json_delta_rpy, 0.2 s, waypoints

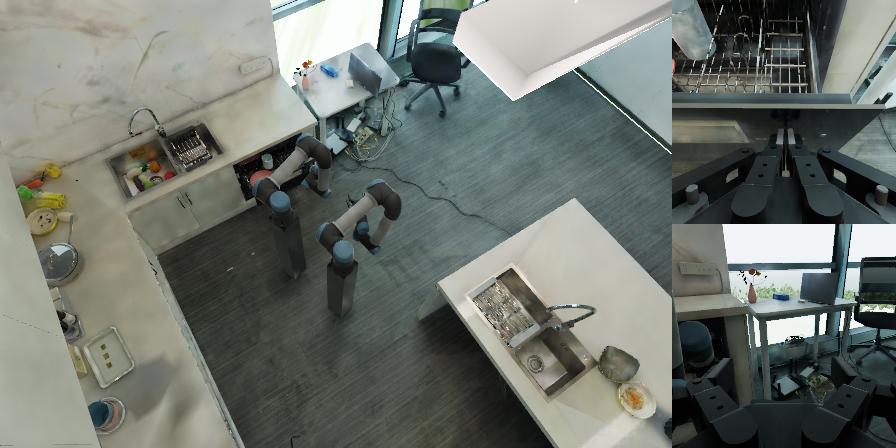R 467 20 82, 66 74 -12, 74 -67 0, 85. L 532 542 -195, 20 64 -75, 95 -31 -1, 1. Camera -773 -823 2602, 35 28 -89, 65 -76 1

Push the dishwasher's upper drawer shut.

{"right": {"position": {"x": -0.1, "y": -0.2, "z": -0.2}, "rotation": {"roll": 0.0, "pitch": 0.0, "yaw": 0.1}}, "left": {"position": {"x": 24.3, "y": 76.6, "z": 0.5}, "rotation": {"roll": 3.1, "pitch": -1.2, "yaw": 0.0}, "grip": 0.00}}
